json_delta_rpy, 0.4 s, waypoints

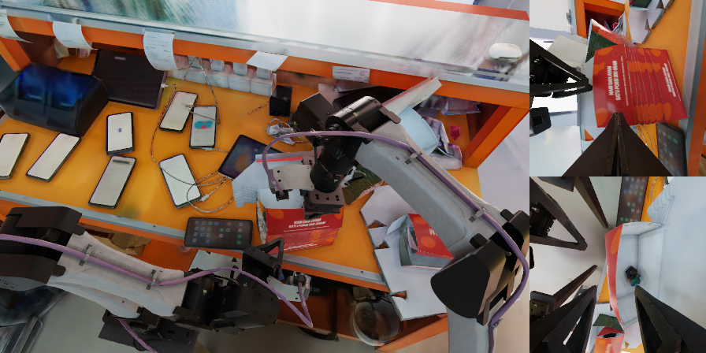R 248 27 218, -8 22 -97, 95 30 -1, 50. L 170 69 170, 92 -30 -25, -26 2 -97, 0. Camera -97 37 812, 54 12 -83, 22 -97 0

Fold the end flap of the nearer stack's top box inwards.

{"right": {"position": {"x": 0.4, "y": -0.4, "z": -2.9}, "rotation": {"roll": 0.4, "pitch": 2.2, "yaw": 1.0}, "grip": 0.56}, "left": {"position": {"x": 0.1, "y": 0.0, "z": 0.2}, "rotation": {"roll": 0.0, "pitch": 0.0, "yaw": 0.1}}}
